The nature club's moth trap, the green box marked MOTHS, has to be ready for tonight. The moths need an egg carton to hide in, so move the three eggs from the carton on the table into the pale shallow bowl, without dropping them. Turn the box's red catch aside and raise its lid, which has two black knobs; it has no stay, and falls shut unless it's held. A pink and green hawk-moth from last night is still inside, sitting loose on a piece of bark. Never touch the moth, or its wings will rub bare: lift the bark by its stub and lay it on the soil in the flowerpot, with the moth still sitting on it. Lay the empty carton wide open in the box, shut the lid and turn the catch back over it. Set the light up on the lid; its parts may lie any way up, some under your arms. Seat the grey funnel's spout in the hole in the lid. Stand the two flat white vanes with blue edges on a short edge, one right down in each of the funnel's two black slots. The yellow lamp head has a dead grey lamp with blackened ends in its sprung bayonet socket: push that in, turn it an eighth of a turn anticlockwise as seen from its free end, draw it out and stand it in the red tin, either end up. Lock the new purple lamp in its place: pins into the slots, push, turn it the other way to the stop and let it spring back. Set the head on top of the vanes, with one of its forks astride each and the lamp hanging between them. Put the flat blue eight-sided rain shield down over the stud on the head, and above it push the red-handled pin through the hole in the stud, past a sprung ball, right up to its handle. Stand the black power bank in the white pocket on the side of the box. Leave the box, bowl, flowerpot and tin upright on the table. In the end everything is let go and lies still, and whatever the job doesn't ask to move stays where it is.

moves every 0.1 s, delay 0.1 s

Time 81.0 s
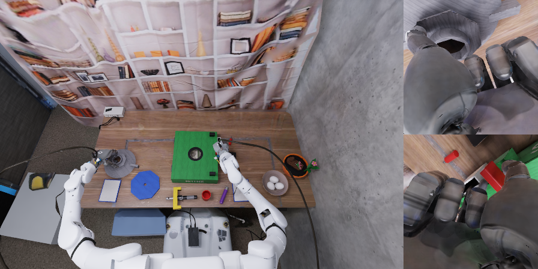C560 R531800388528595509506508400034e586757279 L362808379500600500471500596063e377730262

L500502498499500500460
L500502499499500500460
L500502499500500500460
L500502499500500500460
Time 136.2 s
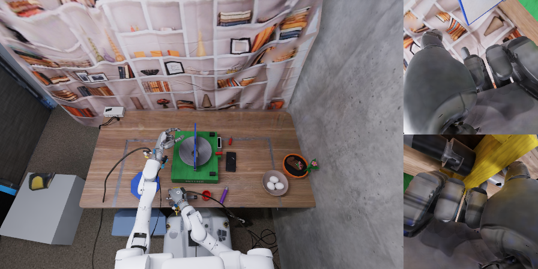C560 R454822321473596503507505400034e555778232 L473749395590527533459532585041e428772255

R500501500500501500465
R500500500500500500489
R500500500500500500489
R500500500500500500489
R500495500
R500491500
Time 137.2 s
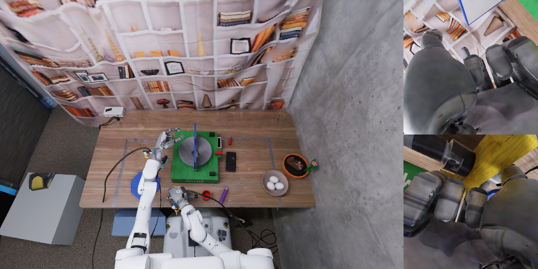C560 R455813321474596503507505400014e554778232 L473749395590527533459532585041e428772255

R499497501
R499497501
R499498501
R499498501
R499498501
R499498501
R499498501
R499498501
R499498501
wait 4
R501489496500494503490 L490501488501501499500
R502479493499488506490 L481501476503503497500
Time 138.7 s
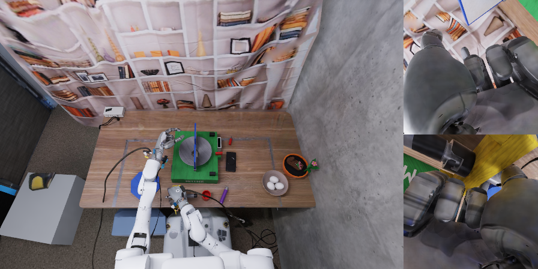C560 R453811319471596501511504401014e558777233 L473748393591526532461532586041e427773252

R514467495501484510490 L468504465504504496500
R522458497502482513490 L461506460504505496500
R536456503503486515490 L458505458504504497500
R543456507503490518490 L459502458504504496500
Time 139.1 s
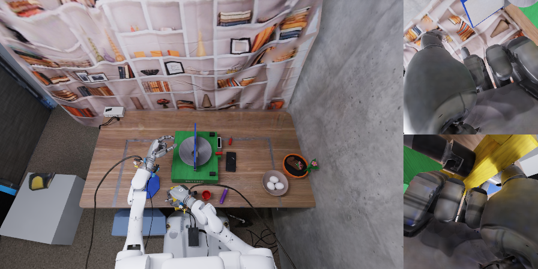C560 R459796314453588489535507406014e575774236 L461748377595518526470528591041e422773239

R550463510501495517490 L463488461503504496500
R552467512499498517490 L465477464503503496500
R551468514497500517490 L472464468504503496500
R551471517495501516490 L477460471503502496500
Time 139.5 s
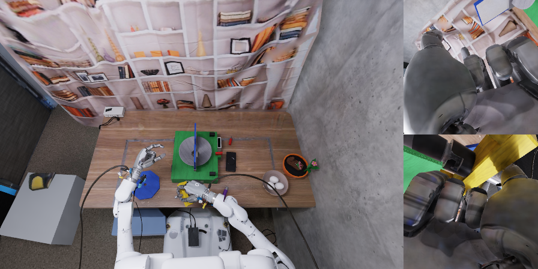C560 R476779317431571482538514409014e591767234 L449739361597510520478525594041e419772228

R549471520492503516490 L487453477501501496500
R547471522490504516490 L495449481500500497500
R543470523488504516490 L510448486498499498500e490497506
R539469525487504516490 L521449490497497498500e492499516
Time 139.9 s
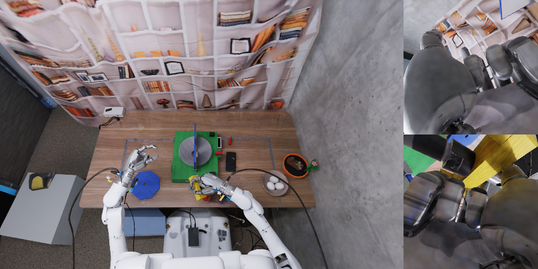C560 R493765324415547475532508406014e596763233 L448720354598504520480528594041e417771227

R533467528485504516490 L537465491495496499500
R529465530483504516490e504498511 L547479491493495500500
R522463531483504515490e504498515 L555497490491496500500
R517464531483503514490 L557507489492496500500
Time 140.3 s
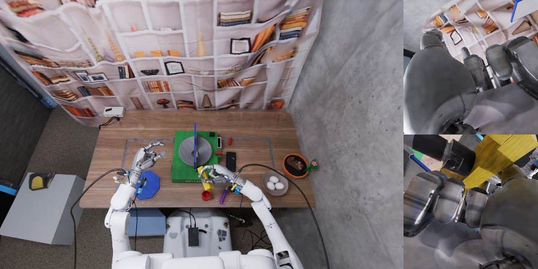C560 R503751336406518471527490404014e597763236 L463712352596505529472539588041e419772232

R511462531482502514490 L552523489492497500500
R507461532482501514490 L549534488492498500500e507501483
R502460532482501513490 L546543488491498501500e503500479
R498459533481501513490 L547544487491498501500
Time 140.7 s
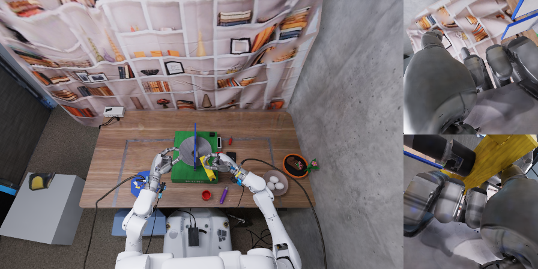C560 R506736349404490472529468410014e595763246 L480724350593510535465548580041e424773231

R493457534481500513490 L541537488493499500500
R490456534481499512490 L537532489494500500500
R490463530484499510490 L521519494496500500500
R491469526488499509490 L511507496
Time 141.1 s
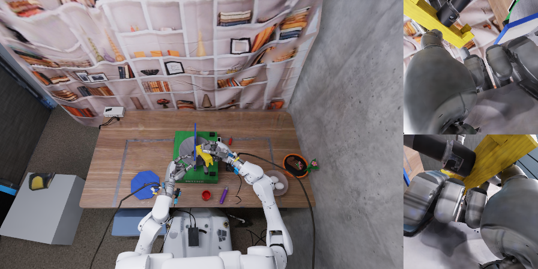C560 R501721362408467478537449423014e590764260 L493736348592513536463554576041e427774226

R495482515493500505490
R499493505
R501498500
R501498500
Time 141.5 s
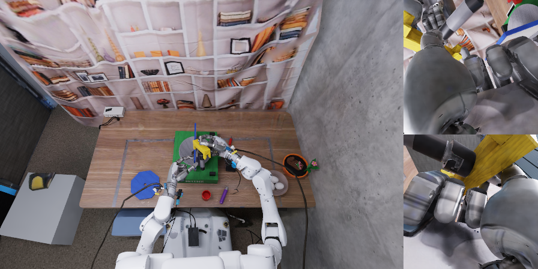C560 R500717365409463480539445426014e587764266 L493736348592513536463554576041e428774226

R502498500
R502498500
R502498500
R502498500
R502498500
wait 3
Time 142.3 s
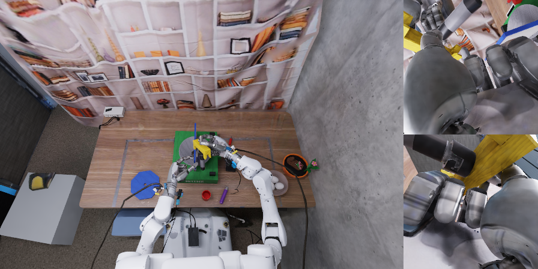C560 R500716365410462480539445426014e587764266 L493736348592513536463554576041e429774228

hold
L510500504499501500500
L520500508497502499500
L521499507498502498500
L517499505
L514500504
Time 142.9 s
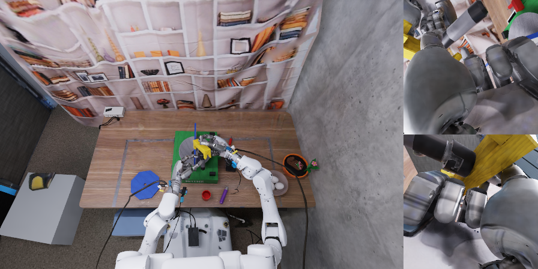C560 R500716365410462480539445426014e587764266 L500737350593512534465557574042e433775232

L513499504
L507499503
L502499501e497500505
L499499501500500500460
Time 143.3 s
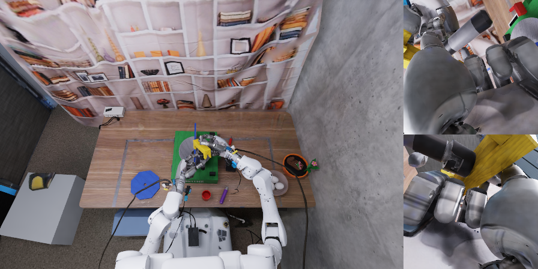C560 R500716365410462480539445426014e587764266 L503737351593512534466557574042e434775235

L499499501500500501460
L498499501501499501484
L498499501501499500484
L498499501500500500484
